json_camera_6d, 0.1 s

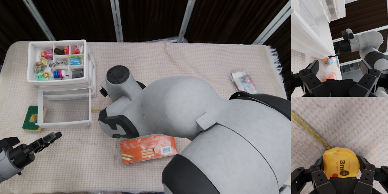R -91 52 888, -3 36 93, 68 -67 28, 65. L -329 140 735, 82 -53 22, 17 -15 -97, 85. Camera 869, 3 -36 -93
{"right": {"position": [-0.091, 0.052, 0.888], "rotation": [-0.729, -0.646, 0.228, 0.684, -0.672, 0.283], "gripper": 0.065}, "left": {"position": [-0.329, 0.140, 0.735], "rotation": [-0.544, -0.838, 0.031, 0.171, -0.147, -0.974], "gripper": 0.085}}

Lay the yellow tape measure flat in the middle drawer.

{"right": {"position": [-0.091, 0.048, 0.873], "rotation": [-0.723, -0.651, 0.230, 0.690, -0.667, 0.282], "gripper": 0.025}, "left": {"position": [-0.329, 0.140, 0.735], "rotation": [-0.545, -0.838, 0.031, 0.171, -0.147, -0.974], "gripper": 0.085}}
